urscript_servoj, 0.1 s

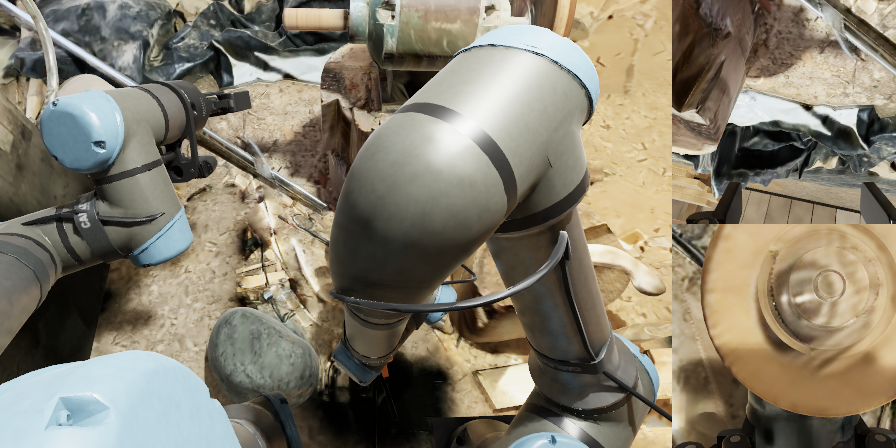R joints -44 -132 -142 14 84 35, 401 -66 45, 22 4 -97, 18 -98 0, 54. L joints -70 -88 -134 -4 62 189, 567 173 422, 72 -22 -66, 10 97 -22, 78. Camera 79 4 942, 44 -2 -90, -4 -100 1
servoj([-0.7767, -2.3011, -2.4702, 0.2378, 1.4638, 0.6029]) # right
rq_move(99) # right
servoj([-1.2234, -1.5340, -2.3415, -0.0762, 1.0876, 3.2956]) # left
rq_move(28) # left

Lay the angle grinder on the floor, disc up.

servoj([-0.7782, -2.3367, -2.4614, 0.2701, 1.4609, 0.6037]) # right
rq_move(215) # right
servoj([-1.2248, -1.5346, -2.3424, -0.0811, 1.0882, 3.2944]) # left
